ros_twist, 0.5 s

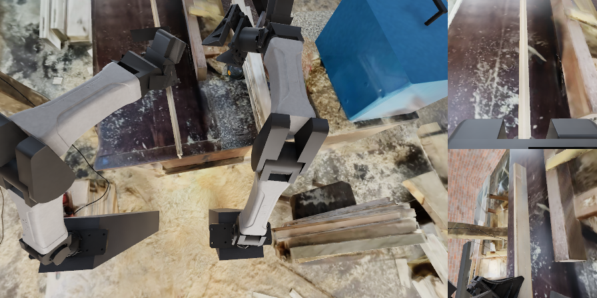R 524 -159 196, 51 72 -46, 7 -57 -82, 74. L 498 -10 97, 74 12 -66, 19 -98 3, 11. Camera 91 -124 655, 28 -12 -95, -3 -99 11

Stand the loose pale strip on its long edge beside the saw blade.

right_twist: {linear: {x: 0.000, y: 0.000, z: 0.000}, angular: {x: 0.00, y: 0.00, z: 0.00}}
right_gripper: {position: 0.074}
left_twist: {linear: {x: -0.029, y: -0.017, z: 0.024}, angular: {x: -0.12, y: -0.01, z: 0.00}}
left_gripper: {position: 0.000}
